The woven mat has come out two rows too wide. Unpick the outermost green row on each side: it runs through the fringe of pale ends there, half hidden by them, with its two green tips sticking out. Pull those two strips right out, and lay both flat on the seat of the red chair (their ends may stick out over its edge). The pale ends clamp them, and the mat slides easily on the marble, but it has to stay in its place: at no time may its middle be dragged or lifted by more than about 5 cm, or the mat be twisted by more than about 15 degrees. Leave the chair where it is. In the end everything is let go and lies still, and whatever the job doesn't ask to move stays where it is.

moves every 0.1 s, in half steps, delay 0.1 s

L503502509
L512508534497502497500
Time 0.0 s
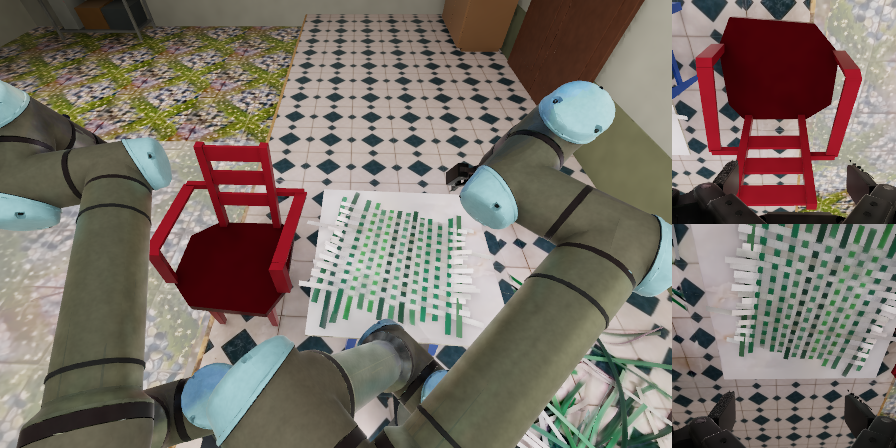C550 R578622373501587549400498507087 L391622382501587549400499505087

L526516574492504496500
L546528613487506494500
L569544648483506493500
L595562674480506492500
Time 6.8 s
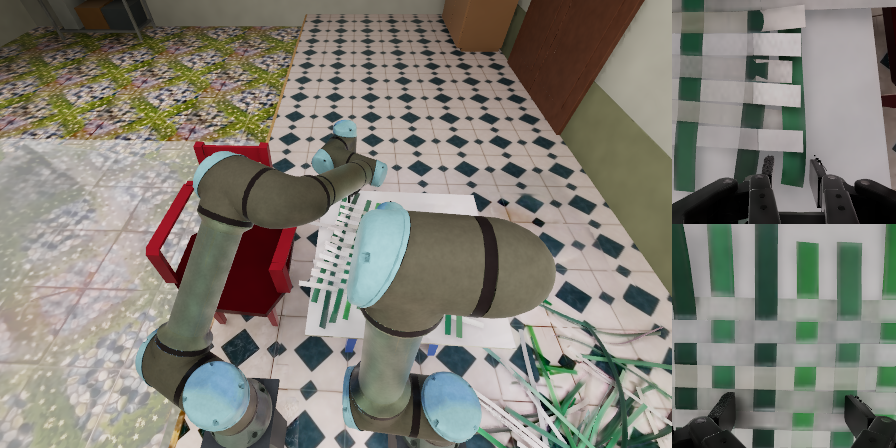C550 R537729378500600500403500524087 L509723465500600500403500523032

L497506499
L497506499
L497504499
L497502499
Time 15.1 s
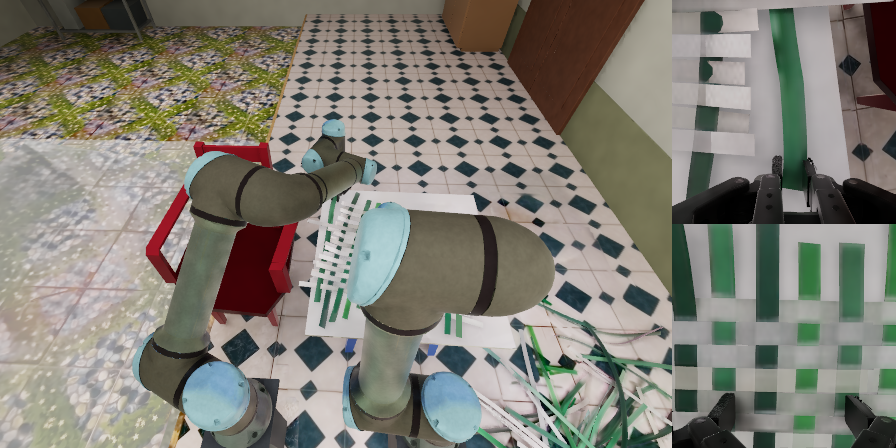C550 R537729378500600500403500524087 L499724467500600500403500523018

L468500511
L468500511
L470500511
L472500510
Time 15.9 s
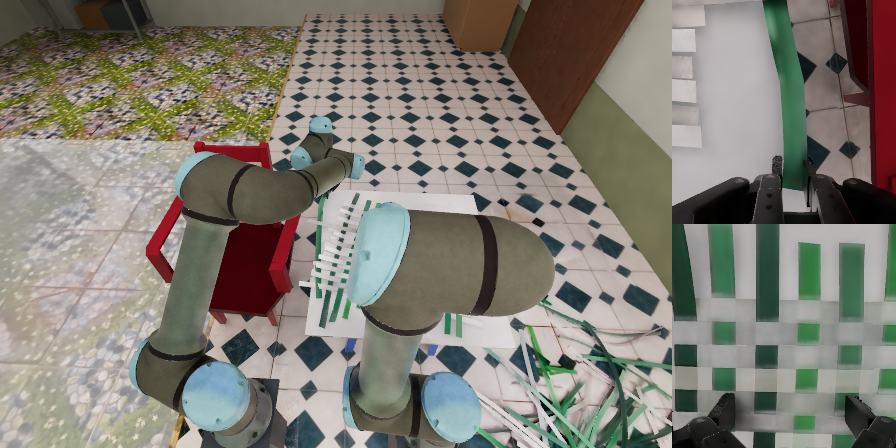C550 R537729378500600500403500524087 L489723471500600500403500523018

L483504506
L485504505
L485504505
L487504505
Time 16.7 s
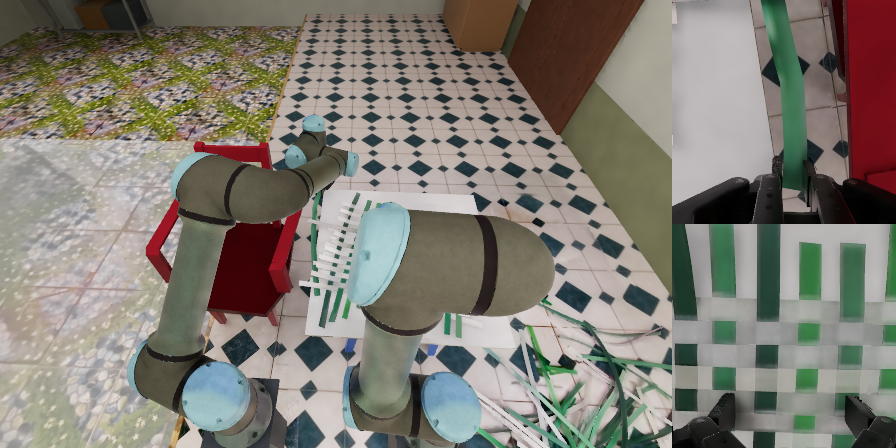C550 R537729378500600500403500524087 L484723473500600500403500523018

L492504501
L494504502
L494504502
L494504502
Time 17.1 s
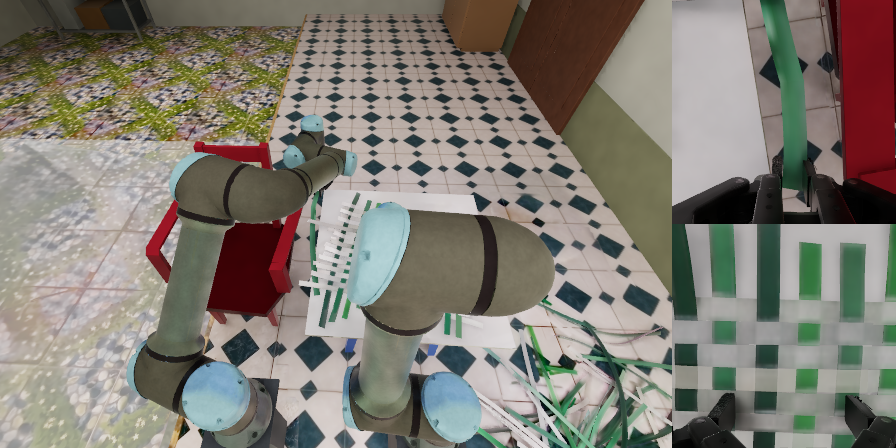C550 R537729378500600500403500524087 L482723473500600500403500523018

L494504500
L494504502
L494504502
L494504502
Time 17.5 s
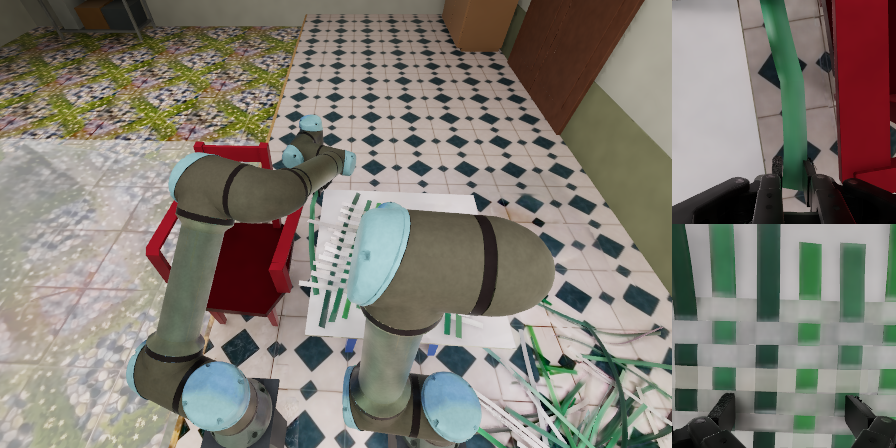C550 R537729378500600500403500524087 L481723474500600500403500523018

L496504499
L496504499
L496504501
L494504502
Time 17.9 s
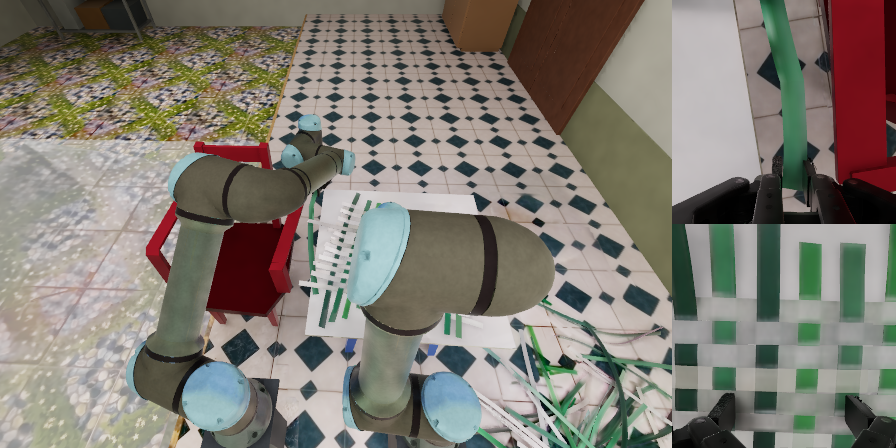C550 R537729378500600500403500524087 L481723474500600500403500523018

L496504501
L497504499
L499504498
L499504498
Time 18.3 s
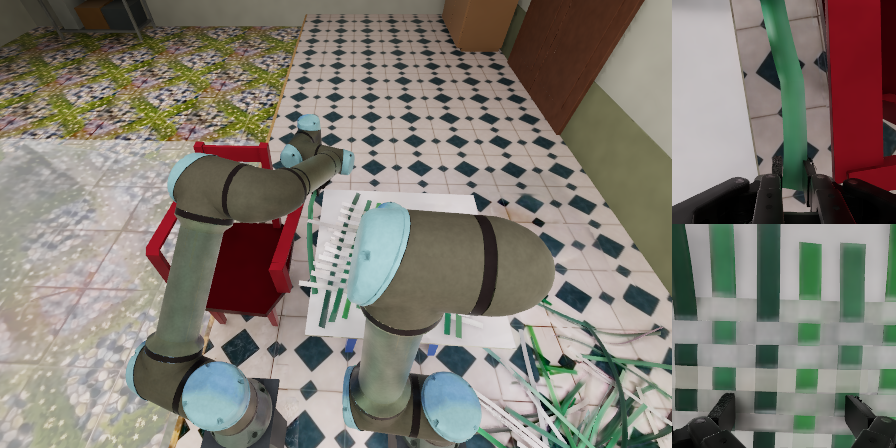C550 R537729378500600500403500524087 L480723474500600500403500523018

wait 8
L489498506
L479494512
L472492518
L472490518
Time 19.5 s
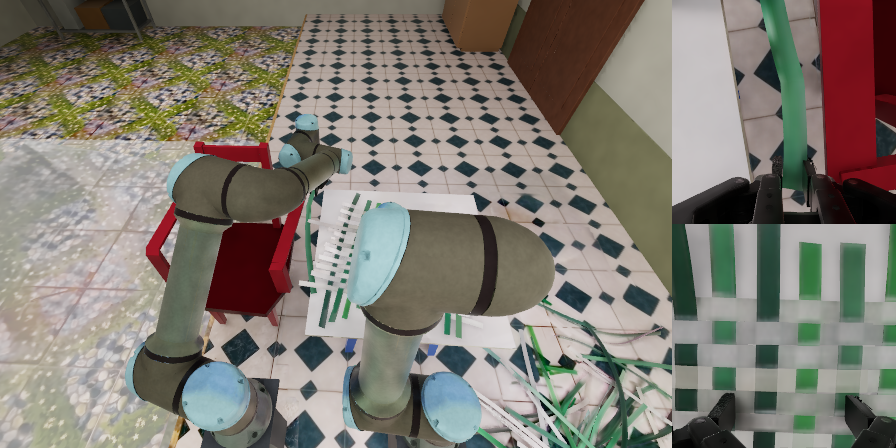C550 R537729378500600500403500524087 L477723475500600500403500523018

L472490518
L472490516
L483492512
L488486508
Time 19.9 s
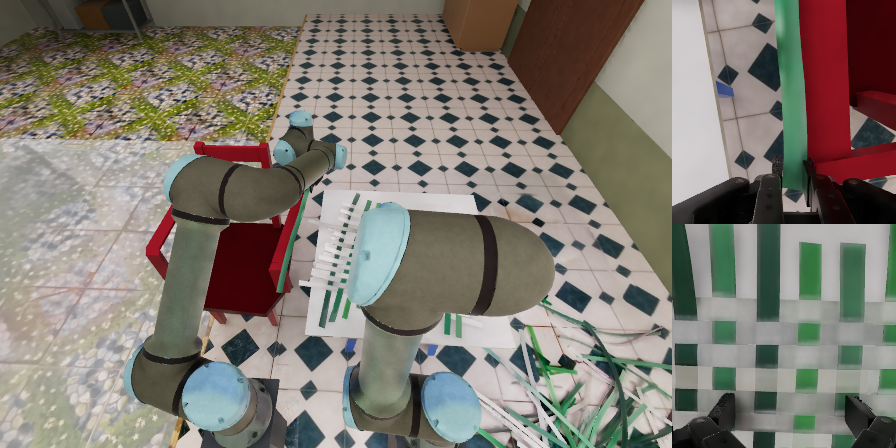C550 R537729378500600500403500524087 L473722478500600500403500523018

L490476508
L486468509
L487464511
L487464511
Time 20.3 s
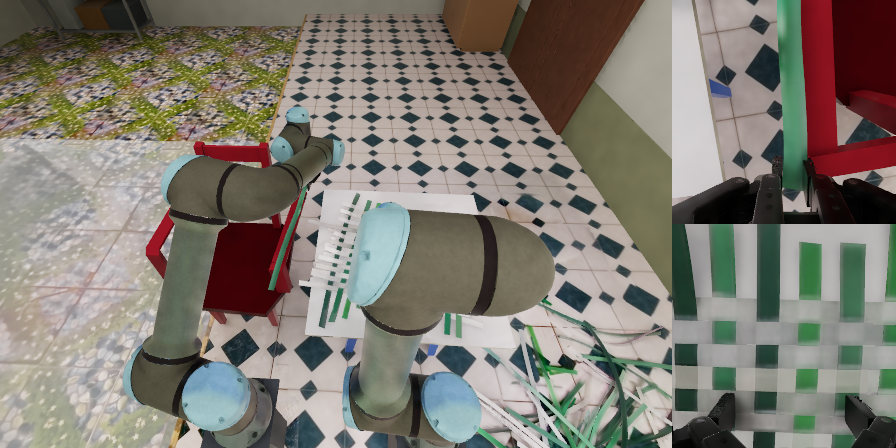C550 R537729378500600500403500524087 L470718479500600499403500523018

L486464509
L486462509
L486462509
L492474507
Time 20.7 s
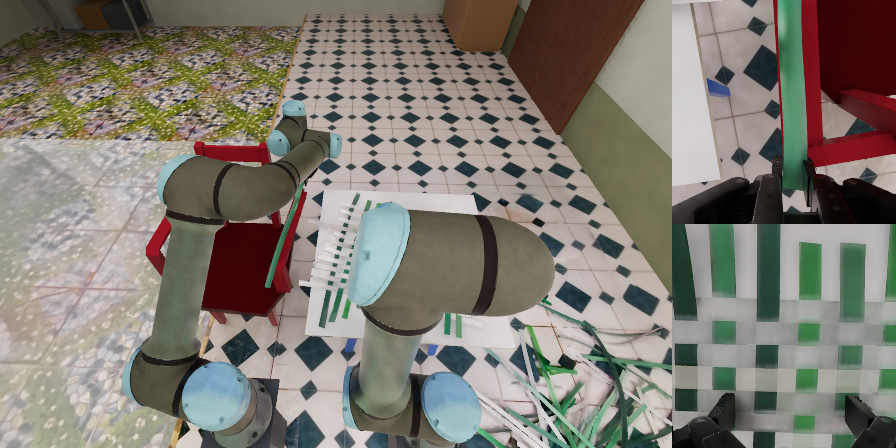C550 R537729378500600500403500524087 L468713480500600499403500523018

L498484505
L501492502
L501494502
L501494502
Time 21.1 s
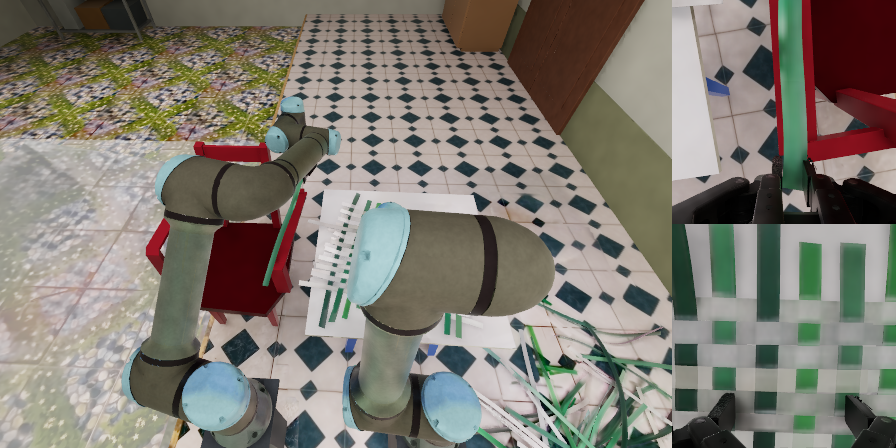C550 R537729378500600500403500524087 L467711481500600500403500523018

L501494502
L501494502
L501496502
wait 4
L494498496
L479494482502498499490
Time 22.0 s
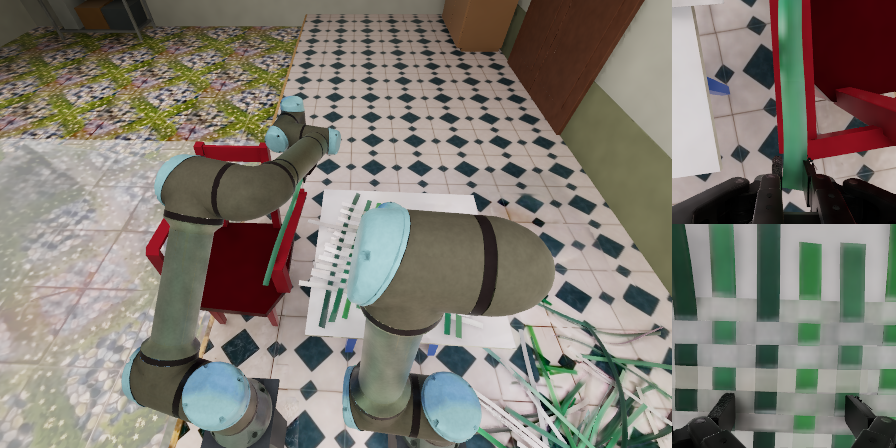C550 R537729378500600500403500524087 L467711481500600500403500523018

L454490461
L431486437506496498490
L416484417506494500490
L407484399508494499490
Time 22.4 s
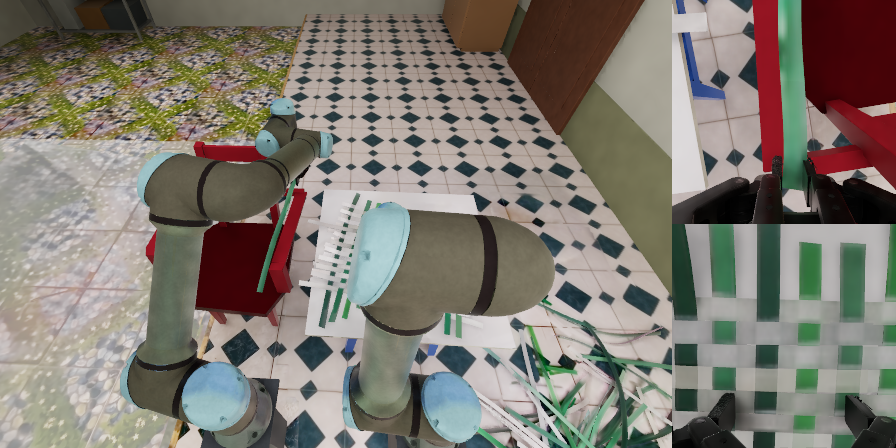C550 R537729378500600500403500524087 L457709471501600503402500520018

L405486385508494499490
L406490378508494497490
L415496377508494499490
L427500390506494500490
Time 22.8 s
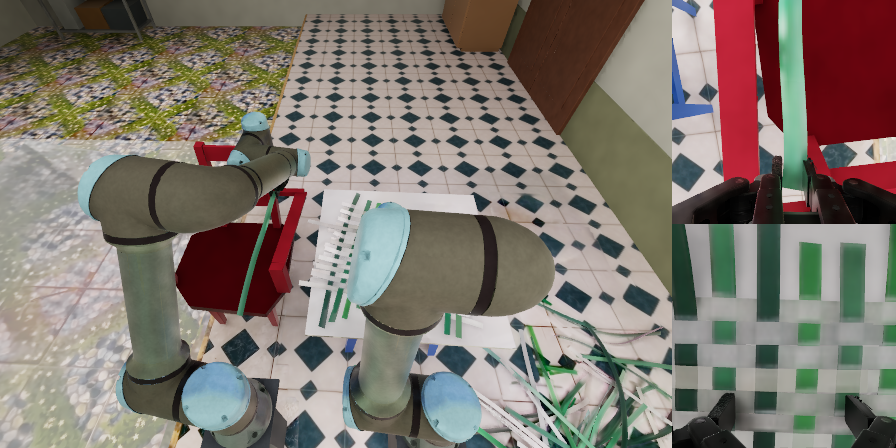C550 R537729378500600500403500524087 L440707450502600507401500516018

L444502407506496500490
L464502440
L486502471
L497502492
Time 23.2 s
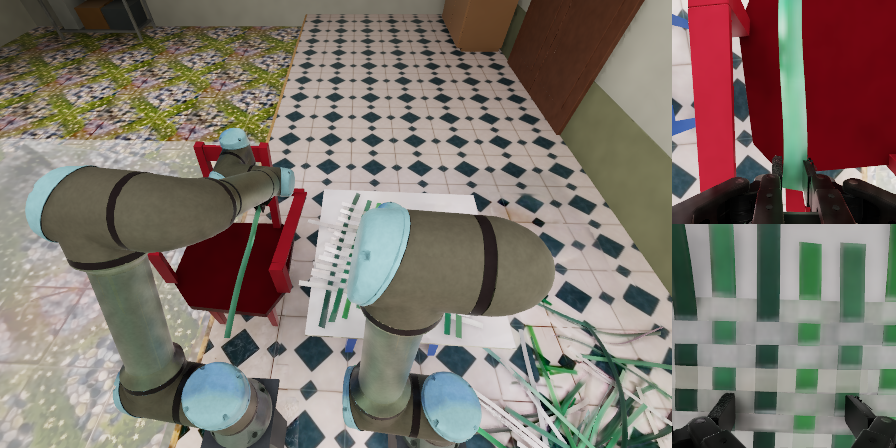C550 R537729378500600500403500524087 L433707438502599510401500515018

hold
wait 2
L493512511
L478542540506496498490
L451588577510494499490
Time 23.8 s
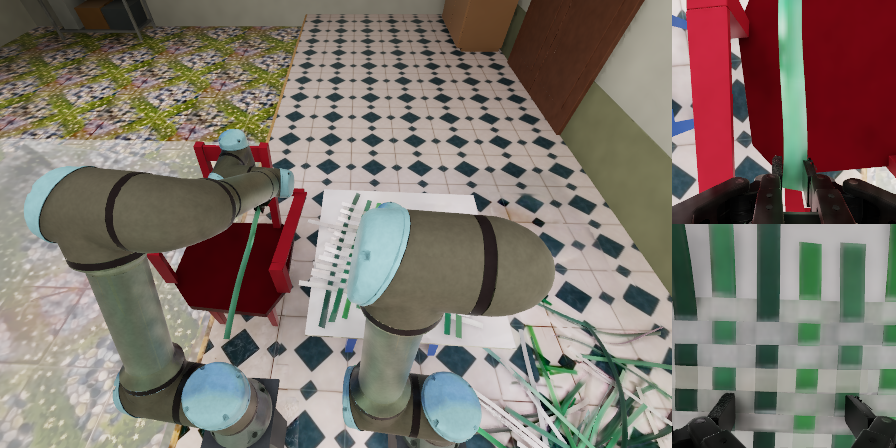C550 R537729378500600500403500524087 L432709440502599511401500514018

L422634604516492497490
L397668612518492498490
L381688601520490497490
L375694580521490499490
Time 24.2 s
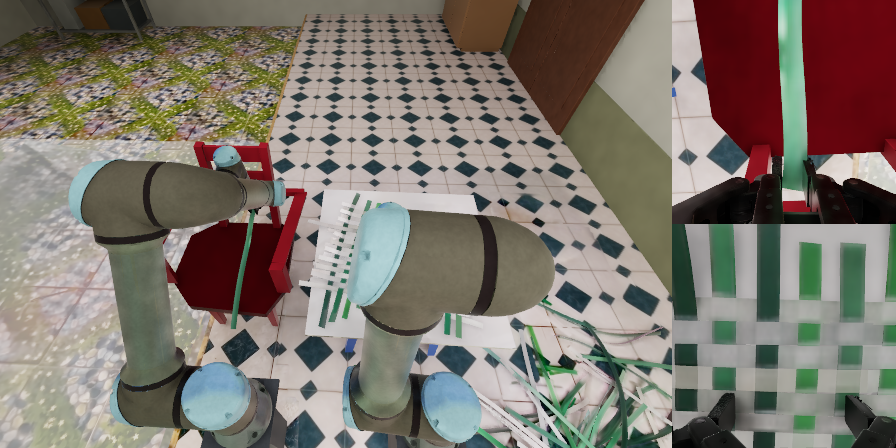C550 R537729378500600500403500524087 L418731456503598521400501510018

L383682554517492500490
L402652530515494499490
L436602512508496499490
L469548502
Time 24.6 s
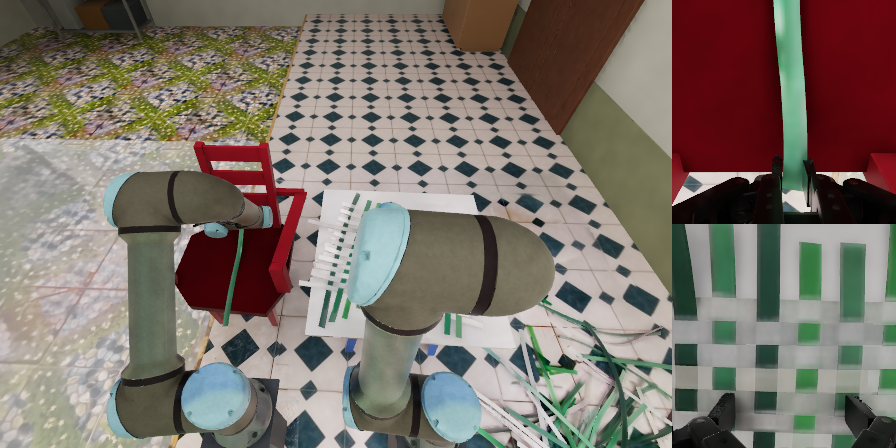C550 R537729378500600500403500524087 L397763466502595532400500505018

L492514501
L497504499
L497504499
L499504498
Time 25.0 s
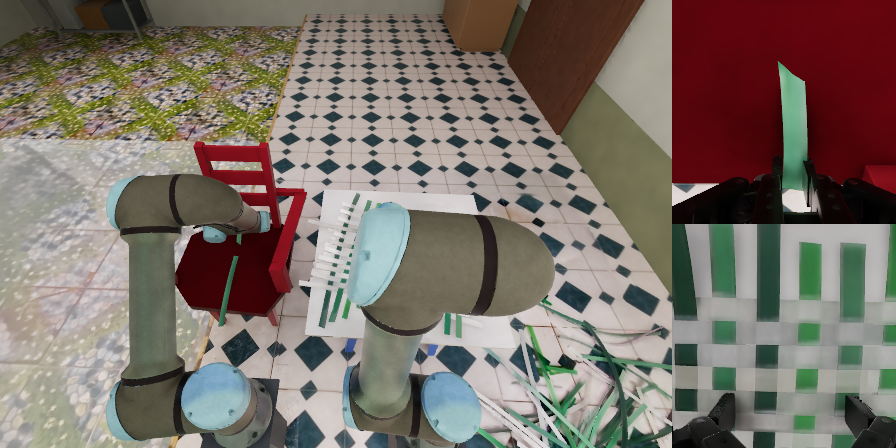C550 R537729378500600500403500524087 L397765466502595533400500504018

L499504498
L499504498
hold
hold
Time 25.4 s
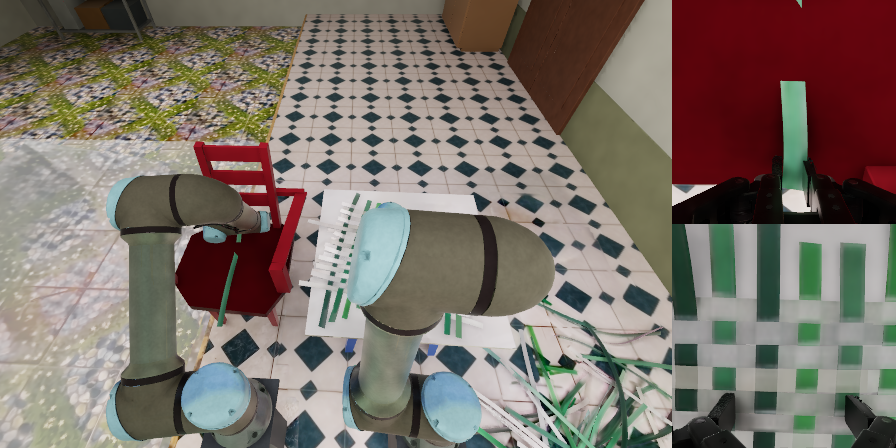C550 R537729378500600500403500524087 L396765466502595532400500504018

hold
hold
hold
R500492500 L500500500500500500540
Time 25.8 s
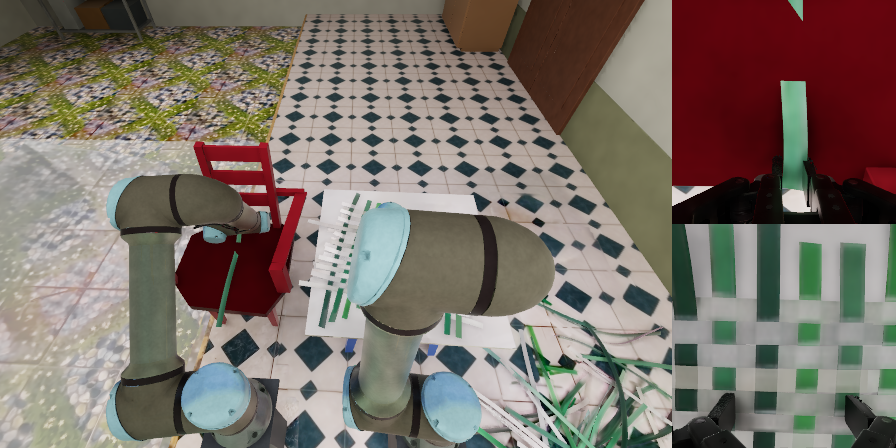C550 R537729378500600500403500524087 L396765466502595532400500504018

R500484500 L500500500500500500540
R500476500 L500500500500500500540
R499474504 L500498500500500500540
R499476504 L500498500500500500540
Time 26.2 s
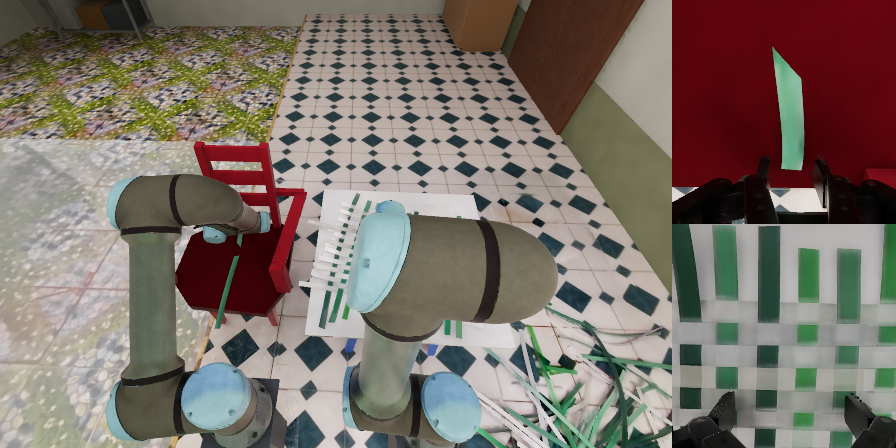C550 R537726377500600499403500524087 L396765466502595532400500504051

R499480504 L500498500500500500536
R499482504 L501498502500500500524
R499482504 L501498502500500500512
R499482504
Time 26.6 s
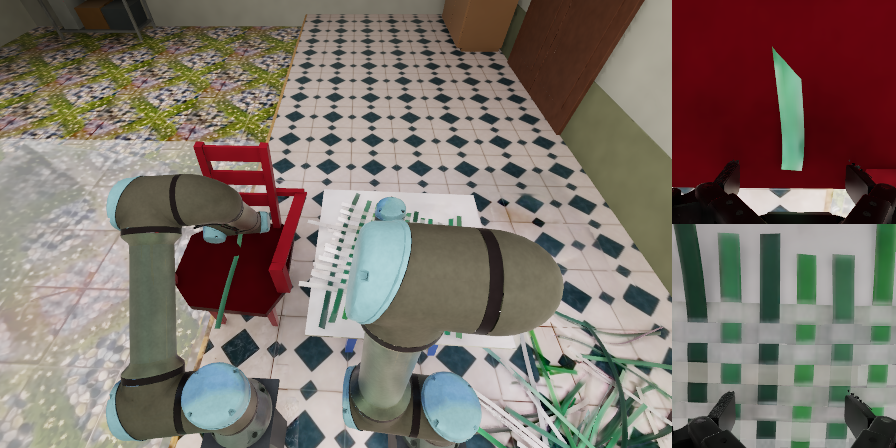C550 R537723378500600499403500524087 L396765466502595532400500504087

R499484504
R499486504
R499488503
R501488502
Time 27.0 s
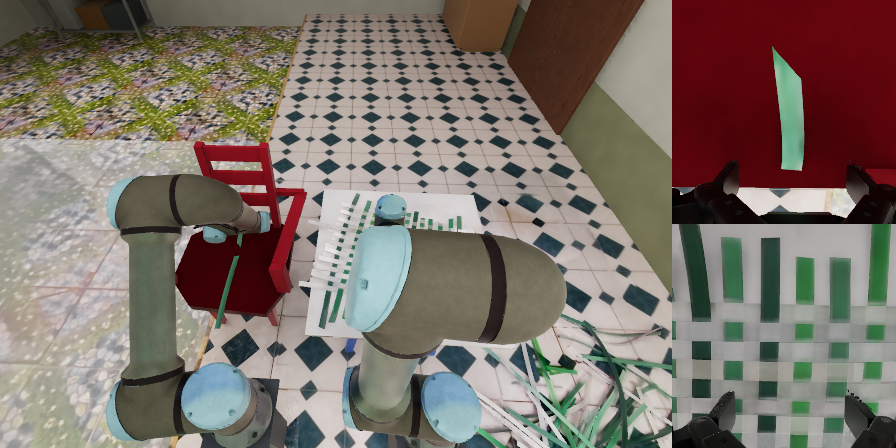C550 R537722378500600499403500524087 L396765466502595532400500504087

R501488502
R501488504
R499490504
R499490504
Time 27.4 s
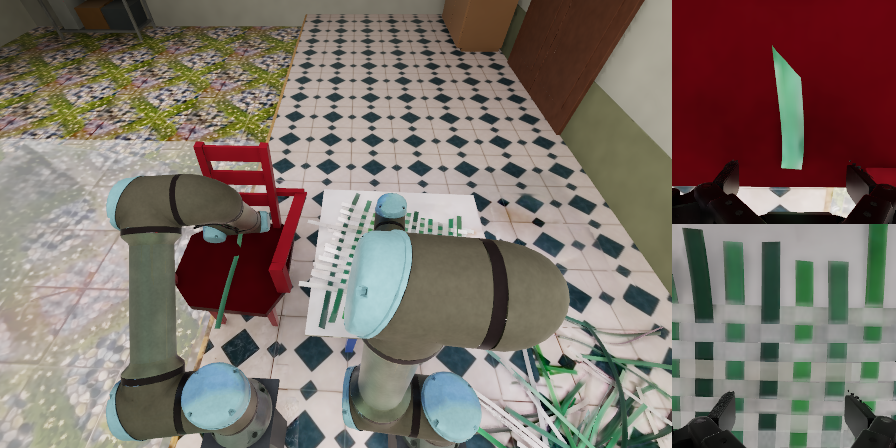C550 R537720378500600499403500524087 L396765466502595532400500504087

R499490504
R499490504
R499490504
R501490502
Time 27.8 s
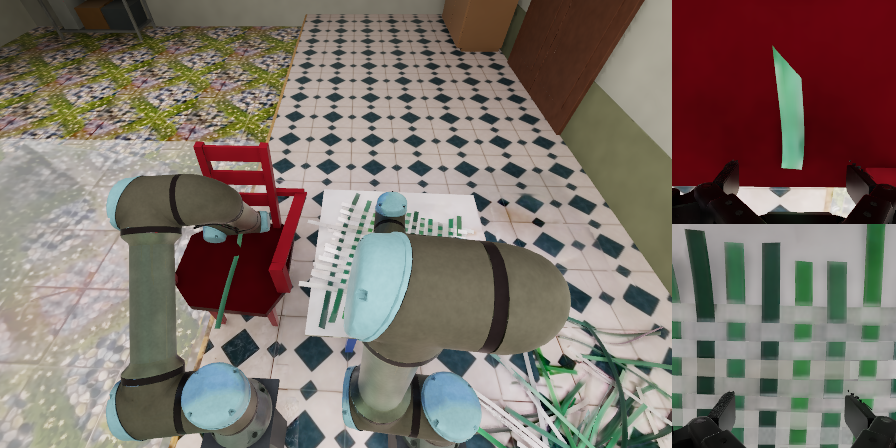C550 R537719378500600499403500524087 L396765466502595532400500504087

R501490504
R501490504
R499490504
R499490504
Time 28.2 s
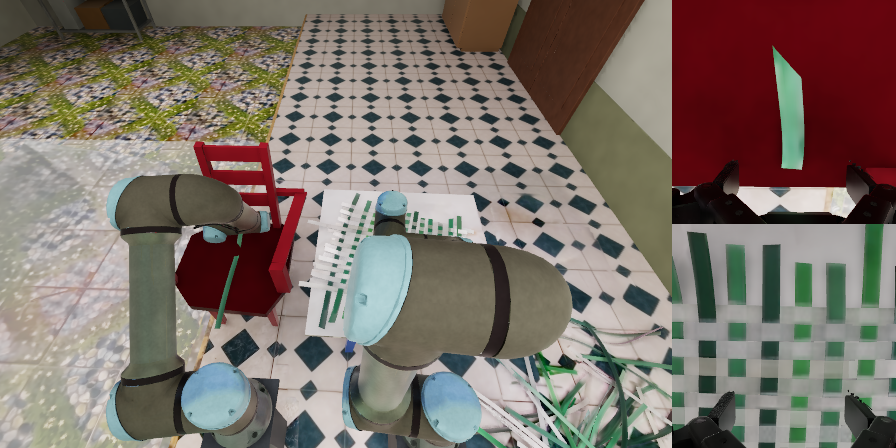C550 R537718378500600499403500524087 L396765466502595532400500504087

R499494503
R501496502
R501496502
R501496504
R499496503
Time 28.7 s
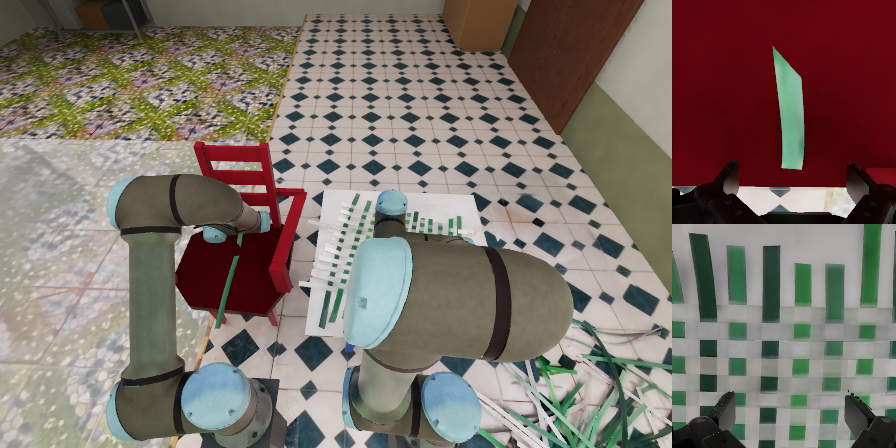C550 R537718378500600499403500524087 L396765466502595532400500504087

R501498502
L503482497
L511436490496508501500
L524374472491516503500
L536322451487524505500
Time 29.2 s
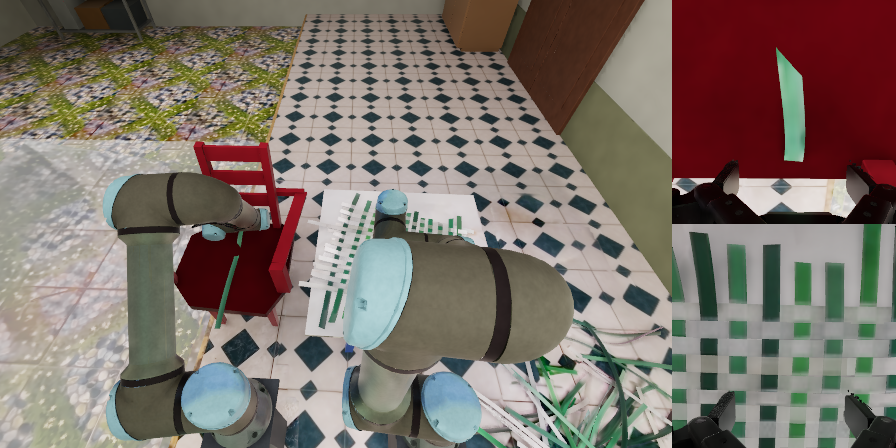C550 R537717378500600500403500524087 L398755465502595530400500508087

L544294427484526503500
L543292406486526503500
L539310395485524501500
L531352402488520502500
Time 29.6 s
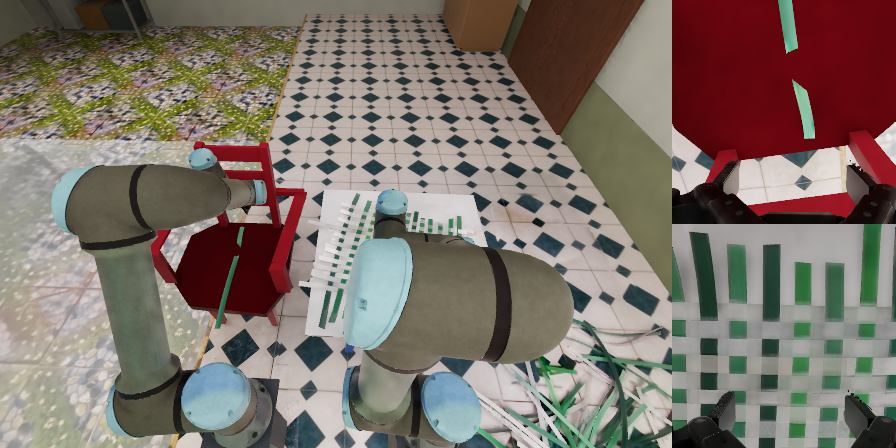C550 R537717378500600500403500524087 L406719449504598520403499524087

L522404431492514501500
L511460466496508501500
L502492489
L499504498
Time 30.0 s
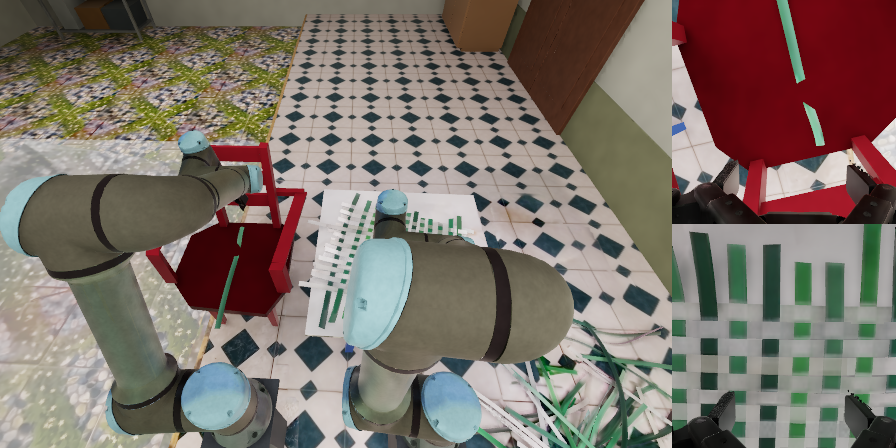C550 R537717378500600500403500524087 L408707441505598517405500530087

hold
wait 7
R510500499
R540498488
R584496473497500499500
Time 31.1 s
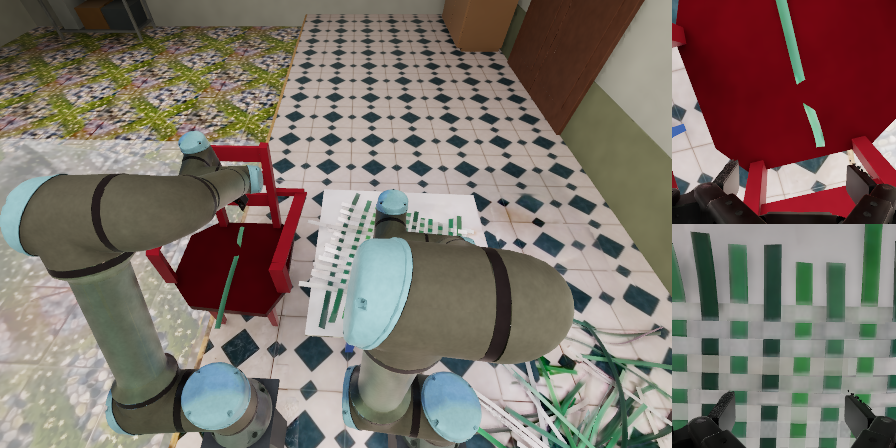C550 R539717378500600500403500524087 L408707441505599516405500530087

R623494451495500498500
R645494430490500497500
R652496408489502498500
R647498393489502500500
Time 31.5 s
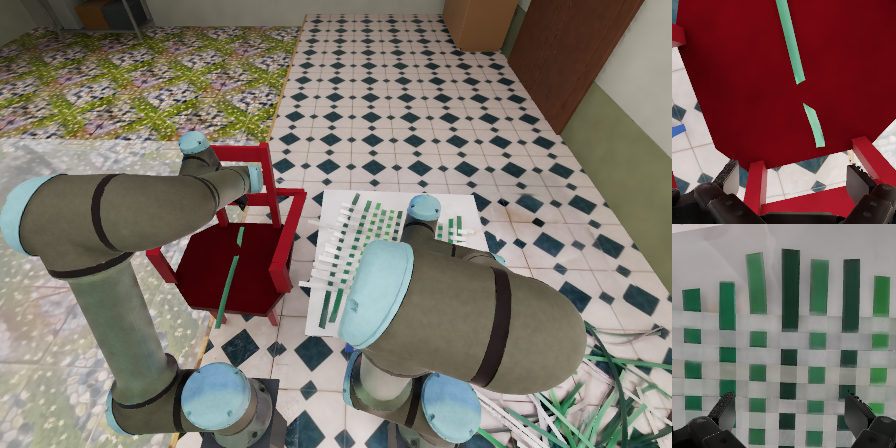C550 R563716366501600495403502524087 L408707441505599516405500530087

R632502382488502502500
R610504379489500506500
R586506383489500506500
R563506395494500506500
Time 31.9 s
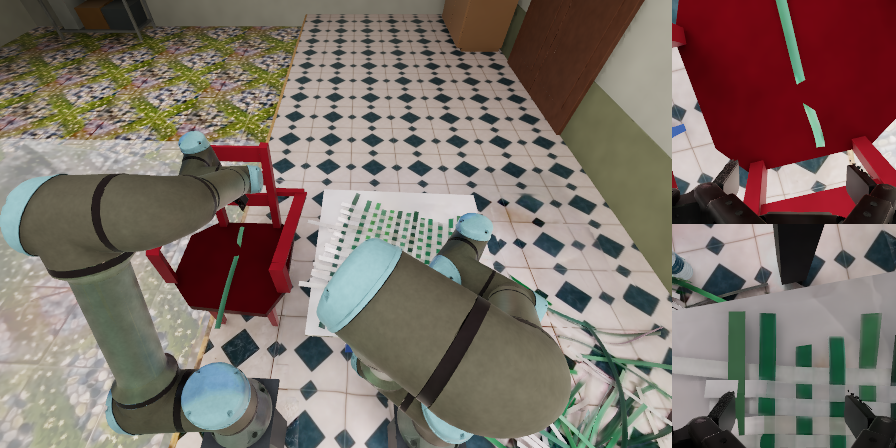C550 R582717348499599489403502525087 L408707441505599516405500530087

R541506418495500504500
R522504448
R509502478
R502502493
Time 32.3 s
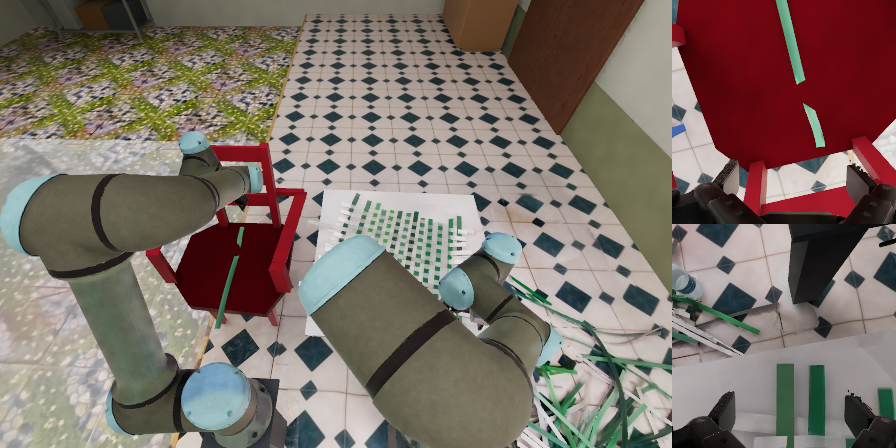C550 R590718334497599487403500525087 L408707441505599516405500530087

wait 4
L515502501500504500500
L553506500498514501500
L612512499496530501500
L671518491495548504500
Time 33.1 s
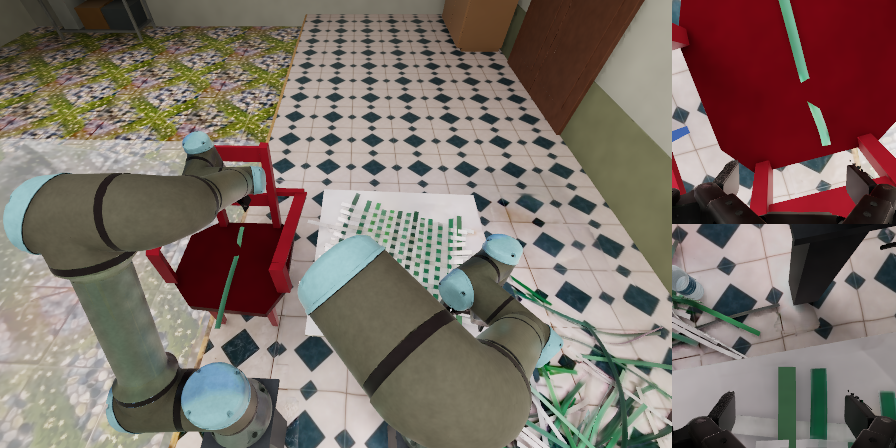C550 R590718334497599487403500525087 L416708441506599515407500537087

L717522477496562506500
L750526457496574508500
L767528434496582508500
L774530406494588508500
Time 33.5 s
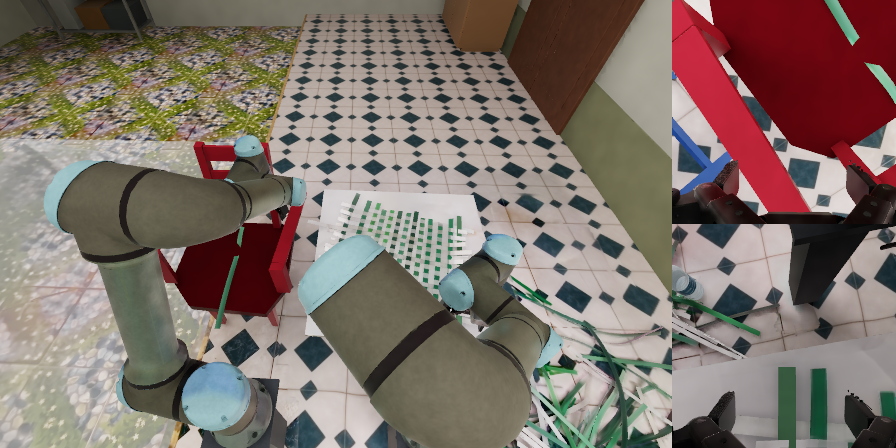C550 R590718334497599487403500525087 L458713434507599509431498573087

L766530381494588508500
L748530360495588510500
L722528348497586510500
L691524344498582507500
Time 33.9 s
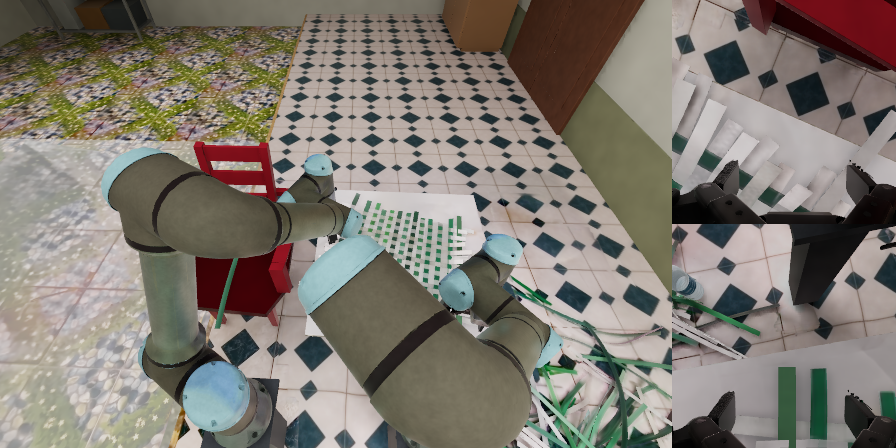C550 R590718334497599487403500525087 L504719410504600502480499598087

L658520351498572507500
L621516368498560505500
L587512397499544504500
L549508434499528503500
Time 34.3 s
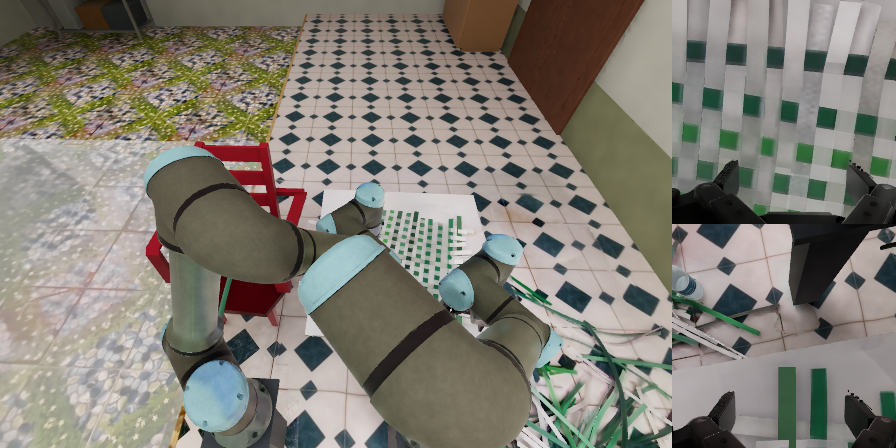C550 R590718334497599487403500525087 L527723386500600500520500598087

L524502471501512502500
L506498494
hold
hold
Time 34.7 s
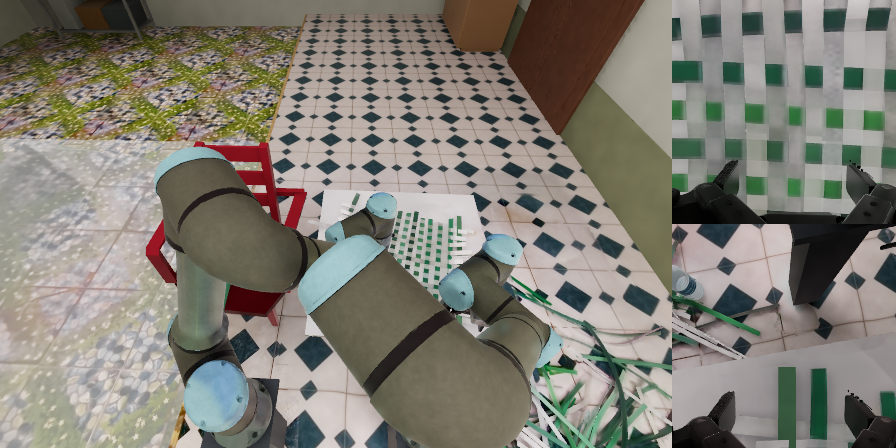C550 R590718334497599487403500525087 L530723382500600500525500597087

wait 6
R500506500501500502460 L500504500
R500510500501500502460 L500508500
R502514499500500500460 L500512500
R500510500500500500460 L498512501
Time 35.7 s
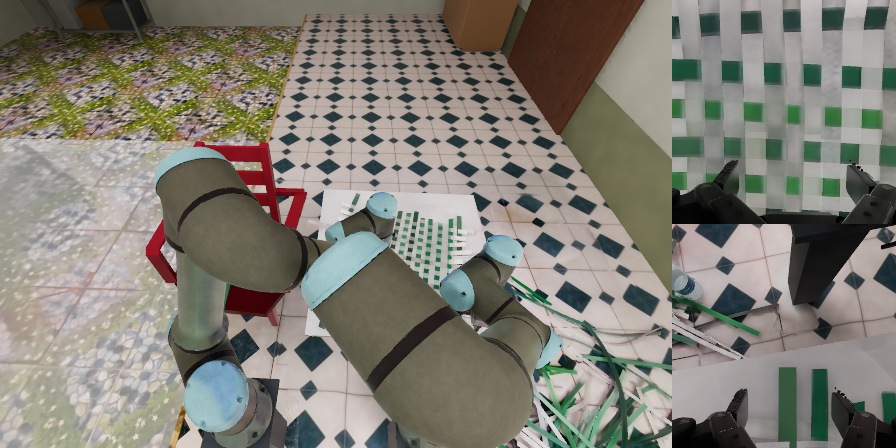C550 R590719334496599487403500525054 L530724383500600500525500597087

R499510498500500500471 L497512499
R499510498500500500481 L497510499
R499510498 L499512498
R500510500 L500510500
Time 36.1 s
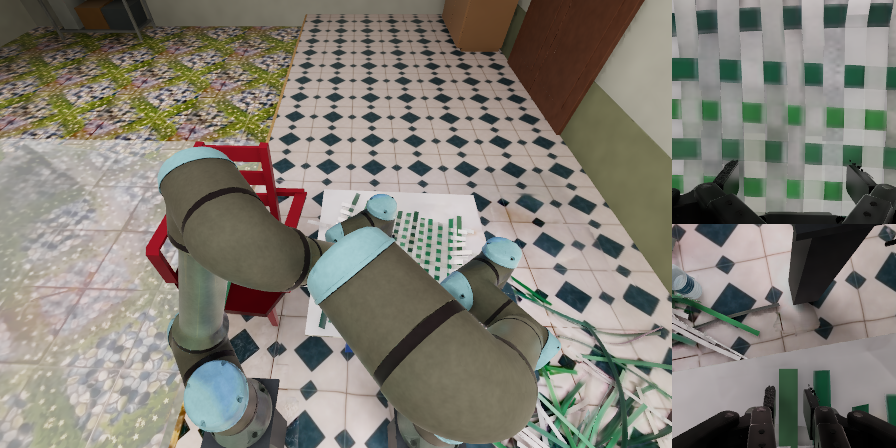C550 R590721334497599487403500525025 L530725383500600500525500597087

R500506500 L498510501
R500508500 L497506499
R499506498 L497506499
R499508498 L497506499
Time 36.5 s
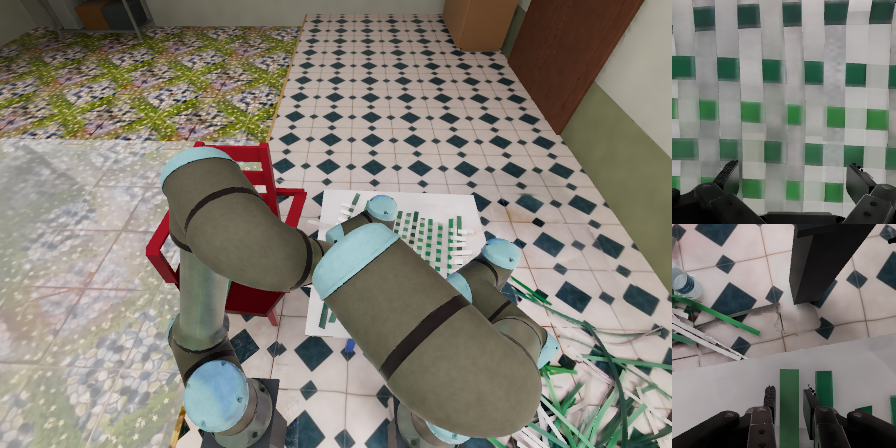C550 R590722334497599487403500525025 L530726382500600500525500597087

R500506500 L498506501
R500506500 L498506501
R500506500 L498504501
R499506498 L497504499
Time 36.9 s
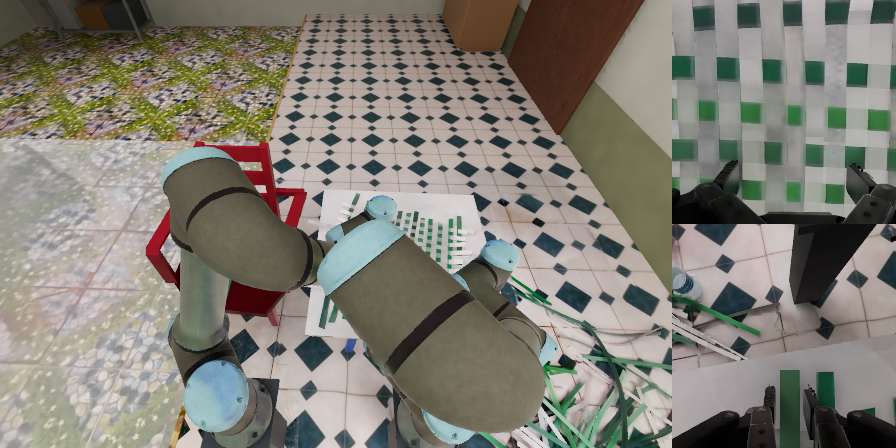C550 R590723334497599487403500525025 L531727383500600500525500597087

R500506500 L498504501
R500504500 L498504501
R500506500 L500504500
R498506501
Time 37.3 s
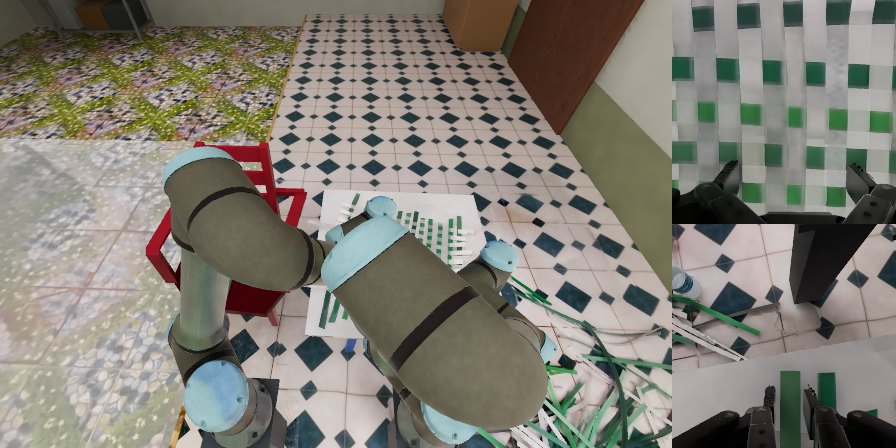C550 R590724334497599487403500525025 L530727383500600500525500597087

R497506499
R498506501
R500506500
R500504500
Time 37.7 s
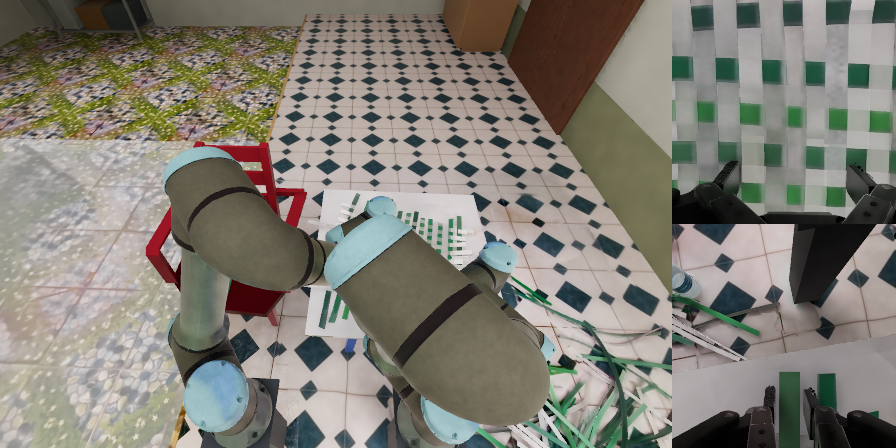C550 R590725334497599487403500525025 L530727383500600500525500597087

hold
hold
hold
R500500500500500500474 L500502500
R500500500500500500474
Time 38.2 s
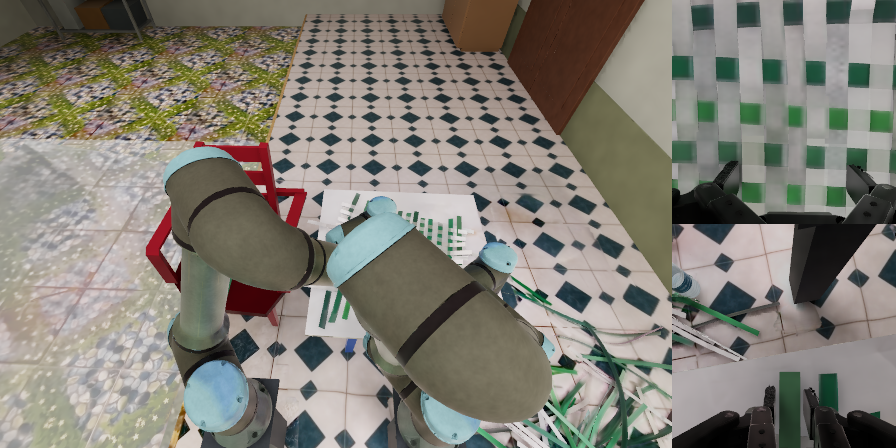C550 R590725334497599487403500525024 L530727383500600500525500597087

R500500500500500500476
R500500500500500500483
R500500500500500500483
R500500500500500500483
L498502501
L500504500
L500502500
hold
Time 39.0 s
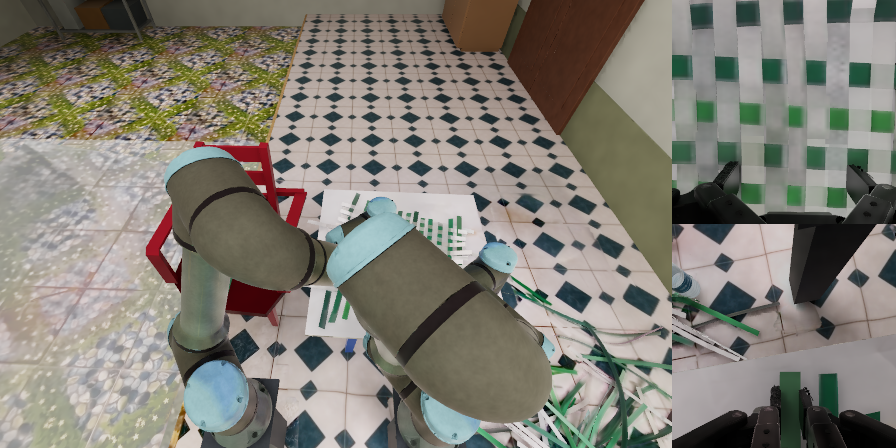C550 R590725334497599487403500525016 L530728383500600500525500597087

hold
hold
L500502500
hold
hold
hold
hold
hold
L500502500
L500504500
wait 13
R508500497
R513500495
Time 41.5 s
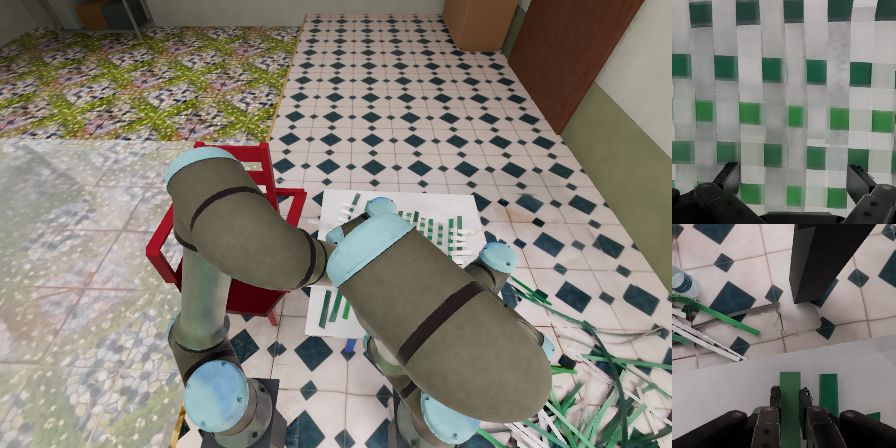C550 R590725334497599487403500525016 L531728383500600500525500597087

R518500496
R518500498
R516500498
R516498497
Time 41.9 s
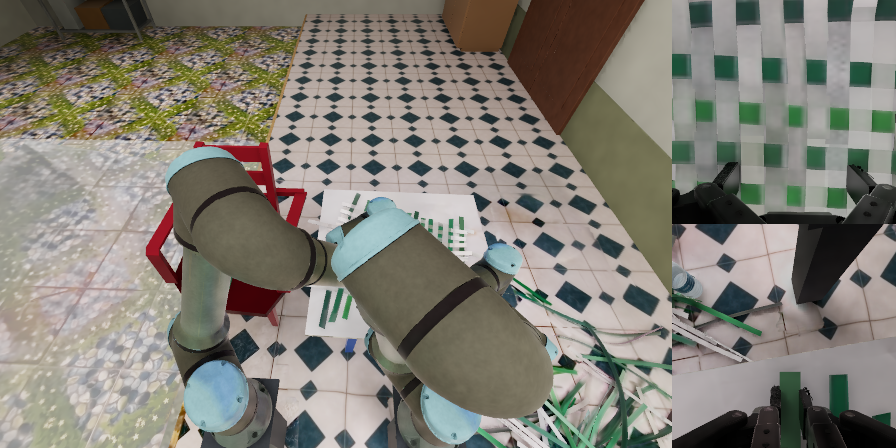C550 R593725333497599487403500525016 L531728383500600500525500597087

R512498498 L497502499
R512498498 L497502499
R510500499 L497502499
R510500499 L497502499
